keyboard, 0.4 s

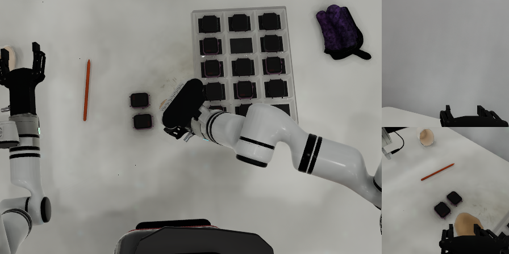R -32 977 256, -41 85 33, 59 -2 81, 45. L -348 892 368, -13 1 99, 97 -19 13, 62. Camera 1033, 0 97 23, 100 0 0

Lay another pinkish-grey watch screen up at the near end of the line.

R> d29 r1 e17 x1
